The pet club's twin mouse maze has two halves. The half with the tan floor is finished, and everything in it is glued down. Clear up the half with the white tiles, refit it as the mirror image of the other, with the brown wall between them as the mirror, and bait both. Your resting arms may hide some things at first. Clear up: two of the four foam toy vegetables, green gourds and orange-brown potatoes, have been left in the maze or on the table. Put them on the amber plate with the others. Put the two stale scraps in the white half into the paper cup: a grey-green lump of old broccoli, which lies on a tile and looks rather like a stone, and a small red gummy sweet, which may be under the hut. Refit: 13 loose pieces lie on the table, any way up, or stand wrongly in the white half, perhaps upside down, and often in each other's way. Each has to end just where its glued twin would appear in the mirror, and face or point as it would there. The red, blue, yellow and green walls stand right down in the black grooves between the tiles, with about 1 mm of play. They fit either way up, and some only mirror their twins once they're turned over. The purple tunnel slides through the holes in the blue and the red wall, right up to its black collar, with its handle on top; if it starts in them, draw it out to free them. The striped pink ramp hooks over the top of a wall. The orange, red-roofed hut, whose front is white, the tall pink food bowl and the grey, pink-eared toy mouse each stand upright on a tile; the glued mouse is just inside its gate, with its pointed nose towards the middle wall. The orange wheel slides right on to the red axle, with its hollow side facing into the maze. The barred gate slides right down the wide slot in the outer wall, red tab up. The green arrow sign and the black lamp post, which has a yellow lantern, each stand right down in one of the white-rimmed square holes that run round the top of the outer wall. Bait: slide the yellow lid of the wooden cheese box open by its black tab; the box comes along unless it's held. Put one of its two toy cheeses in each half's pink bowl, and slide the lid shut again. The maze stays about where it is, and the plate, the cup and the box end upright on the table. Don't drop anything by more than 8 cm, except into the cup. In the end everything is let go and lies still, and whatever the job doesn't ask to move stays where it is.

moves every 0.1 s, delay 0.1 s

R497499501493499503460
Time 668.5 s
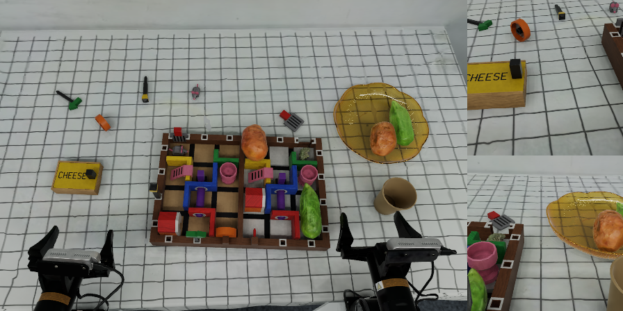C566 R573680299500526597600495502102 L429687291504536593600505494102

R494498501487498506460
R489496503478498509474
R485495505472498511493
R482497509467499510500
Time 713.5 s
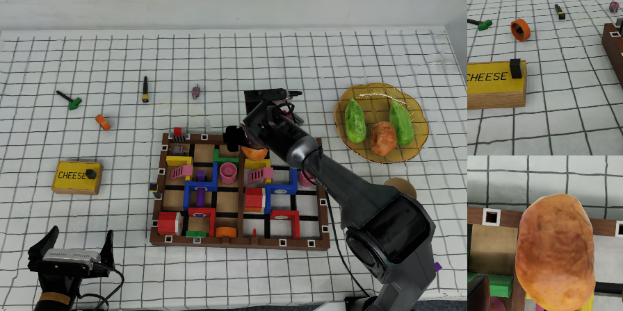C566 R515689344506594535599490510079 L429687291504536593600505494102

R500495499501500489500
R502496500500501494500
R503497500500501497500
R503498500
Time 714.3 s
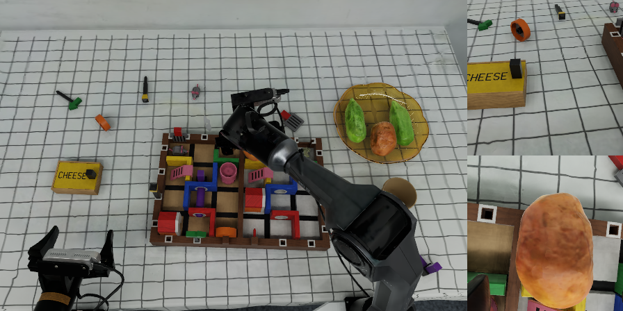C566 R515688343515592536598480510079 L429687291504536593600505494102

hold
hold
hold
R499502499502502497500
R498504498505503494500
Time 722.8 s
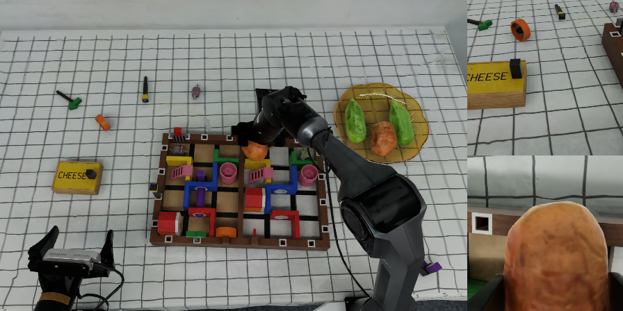C566 R517698348486598515599514506058 L429687291504536593600505494102

R516471515502502499490
R533475529503505499490
R551482541505507498490
R562489548506508497490
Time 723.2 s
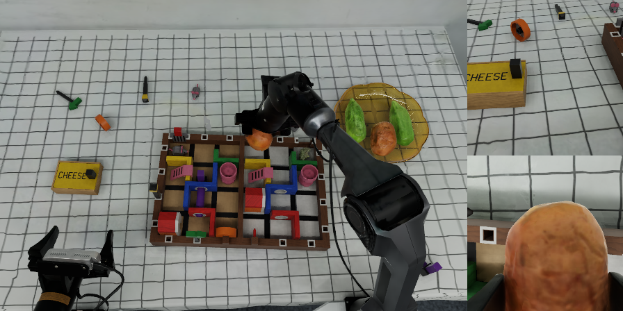C566 R523690355486597519599514502058 L429687291504536593600505494102

R567495545505507496490
R569497541504507495490
R571496536504507495490
R572496533504507495490
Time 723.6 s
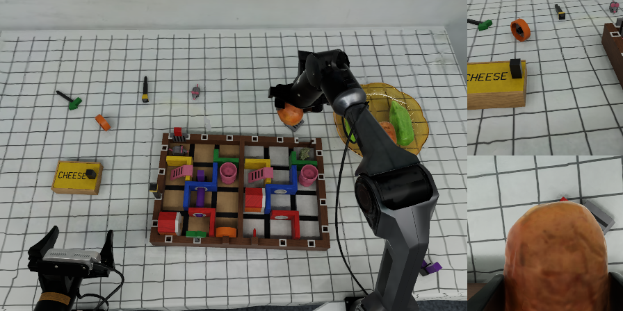C566 R544689370491596525599511494058 L429687291504536593600505494102

R574496529504507495490
R576497526504507495490
R577497521503507495490
R578497517503507495490
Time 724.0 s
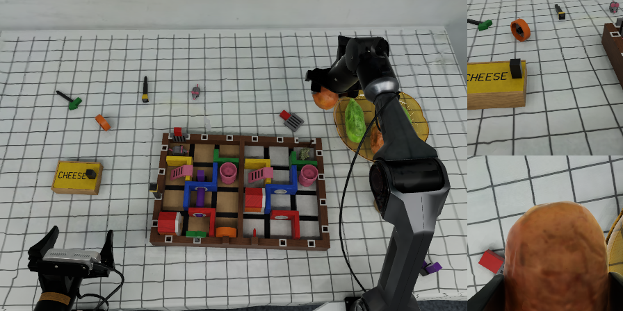C566 R570688381498595530599507485058 L429687291504536593600505494102

R579498512502507494490
R580499508502507494490
R572511504499506495490
R564522501497505496490
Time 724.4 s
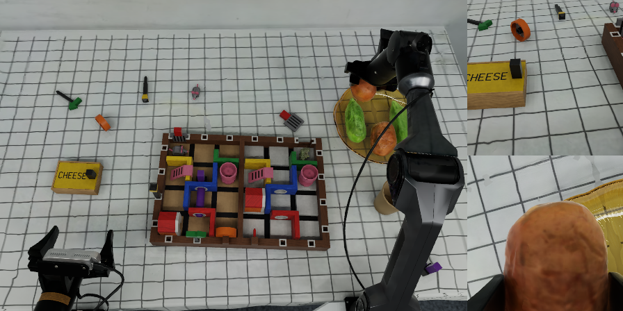C566 R592689385504595532597503478058 L429687291504536593600505494102

R540531499494503498490
R520535498493501499490
R507523498495500500490
R503510499
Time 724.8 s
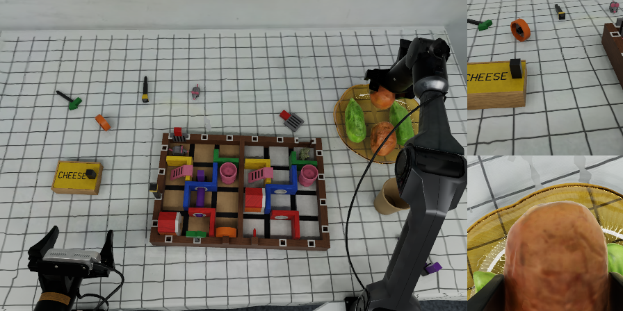C566 R601700384505597525597501475058 L429687291504536593600505494102

hold
R502496500
R502496500
R502497500
R502497500
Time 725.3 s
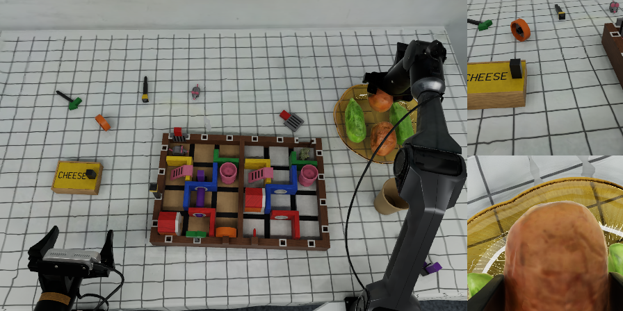C566 R601700384505597525597501475058 L429687291504536593600505494102

R501498500
R501498500
R501499500
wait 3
R501508500
R501517500500498500490
R501524500
R501527501
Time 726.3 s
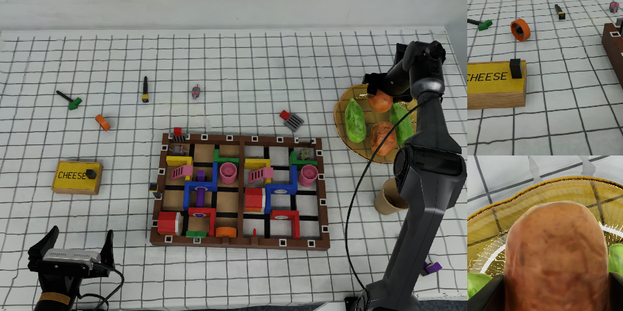C566 R601704384506597524597500477058 L429687291504536593600505494102

R501520502
R501513502
R500508501500501501514
R500507500500501501514
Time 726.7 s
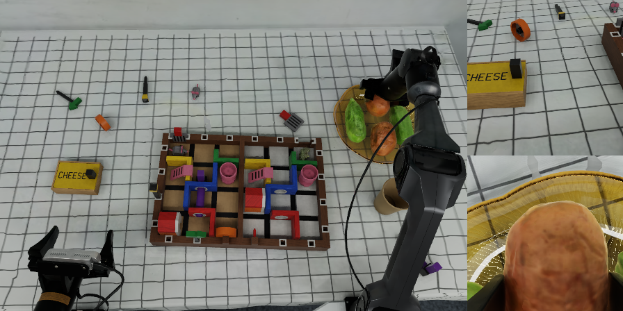C566 R602706384506597525597500477059 L429687291504536593600505494102

R500506500500501501512
R500506500
R500505500
R499503499
